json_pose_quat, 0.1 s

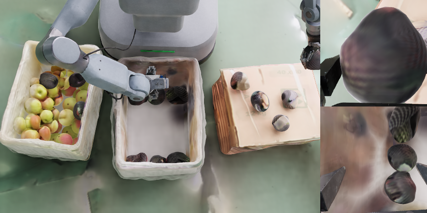R 208 0 250, -45 24 -86, 89 12 -43, 96. L 155 658 374, 28 26 -92, 66 -75 -1, 90. Camera 933 -4 1924, -34 1 -94, -2 100 2
{"right": {"position": [0.208, 0.000, 0.250], "rotation": [0.256, -0.659, -0.704, 0.066], "gripper": 0.096}, "left": {"position": [0.155, 0.658, 0.374], "rotation": [0.073, -0.918, -0.345, -0.181], "gripper": 0.090}}

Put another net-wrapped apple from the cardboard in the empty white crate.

{"right": {"position": [0.210, -0.003, 0.262], "rotation": [0.253, -0.658, -0.706, 0.064], "gripper": 0.095}, "left": {"position": [0.156, 0.658, 0.376], "rotation": [0.072, -0.918, -0.344, -0.183], "gripper": 0.048}}
